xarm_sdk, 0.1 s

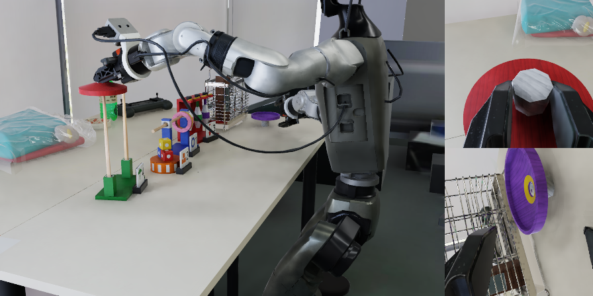R 243 -363 53, 65 -65 -40, -28 29 -92, 57. L 419 303 250, 90 -23 -37, -25 -97 0, 23. Camera -159 1178 400, 34 -90 -27, -93 -35 0
right.set_servo_cartesian([243.4, -362.8, 53.2, -113.6, 0.4, -135.0])
right.set_gripper_position(583)
left.set_servo_cartesian([418.5, 302.8, 249.8, 179.8, -68.4, -14.4])
left.set_gripper_position(234)

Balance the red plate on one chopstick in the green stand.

right.set_servo_cartesian([243.4, -362.9, 53.2, -113.5, 0.3, -135.0])
right.set_gripper_position(589)
left.set_servo_cartesian([418.5, 302.9, 248.9, 180.2, -68.0, -14.7])
left.set_gripper_position(468)
